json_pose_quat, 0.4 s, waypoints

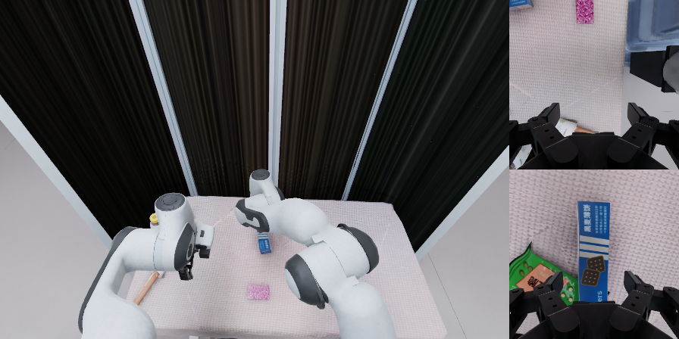R 614 33 108, 1 -2 -100, -16 99 -2, 76. L 325 257 309, -1 2 -100, -100 2 1, 85. Camera -64 29 1151, 70 3 -72, 3 -100 -2
{"right": {"position": [0.614, 0.033, 0.108], "rotation": [0.005, -0.080, 0.997, -0.010], "gripper": 0.076}, "left": {"position": [0.325, 0.257, 0.309], "rotation": [0.002, -0.700, 0.714, 0.009], "gripper": 0.085}}

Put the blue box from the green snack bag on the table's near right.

{"right": {"position": [0.621, 0.033, 0.054], "rotation": [0.045, -0.074, 0.993, -0.083]}}
